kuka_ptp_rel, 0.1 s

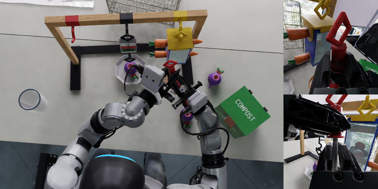R joints -18 -38 -1 -15 42 2 30, 331 -105 209, 69 69 24, 69 -72 9, 8. L joints -63 1 -24 -17 -68 50 56, 337 -106 241, 81 -56 -17, -52 -82 26, 18. Camera 86 -43 927, 24 2 -97, 10 -100 0

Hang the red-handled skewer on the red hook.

R: PTP_REL {A1 -0.03, A2 -0.04, A3 -0.02, A4 -0.03, A5 0.00, A6 0.18, A7 -0.03}
R: GRIP(21.3)
L: PTP_REL {A1 0.14, A2 -0.11, A3 0.15, A4 -0.13, A5 -0.07, A6 -0.31, A7 -0.01}
L: GRIP(0.6)
